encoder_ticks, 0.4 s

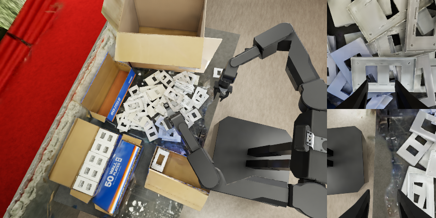R joints -64 65 86 -101 -58 44 31, 345 -225 134, 5 57 -82, 100 -10 -1, 36. L joints 69 -3 -86 50 73 2 -64, 577 -45 90, 17 -18 -97, -73 -69 0, 38. Camera 554 203 1263, 7 -25 -97, -97 -25 -1
1322,2783,3032,899,1392,2546,2399,36,2838,2014,1064,2618,2876,2069,1317,38

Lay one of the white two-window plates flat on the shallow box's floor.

1322,2783,3032,899,1392,2546,2399,35,2814,2020,1054,2598,2863,2062,1339,39
